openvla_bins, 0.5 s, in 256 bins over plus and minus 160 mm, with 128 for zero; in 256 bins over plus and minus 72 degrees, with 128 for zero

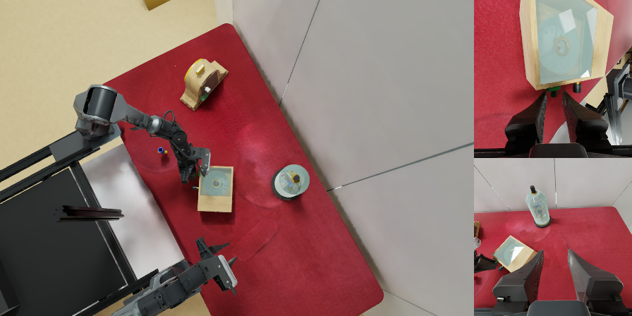R -23 284 1108, 64 -28 72, 49 86 -10, 41. L -161 60 1341, 17 61 77, -3 79 -61, 27. Camera 1397, 0 -16 -99

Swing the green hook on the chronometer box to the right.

128 128 128 128 128 128 108 129 127 128 128 128 128 68
